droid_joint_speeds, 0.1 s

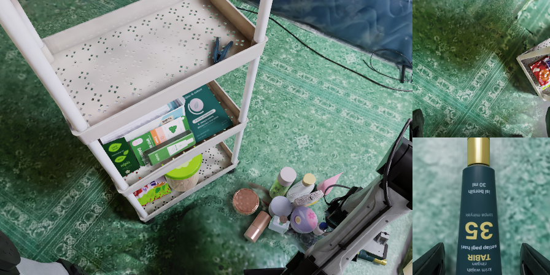R joints -47 133 27 27 29 66, 100 -457 28, -24 -46 -85, -90 44 1, 60. L joints 41 90 110 -89 18 36, 270 395 489, 46 -1 -89, 2 -100 2, 98. Camera -35 -34 945, 49 -2 -87, -4 -100 0

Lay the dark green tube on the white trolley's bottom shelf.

[0.00, 0.17, 0.05, 0.10, 0.01, 0.00, 0.39, 0.00, 0.00, 0.00, 0.00, 0.00, 0.00, 0.00]
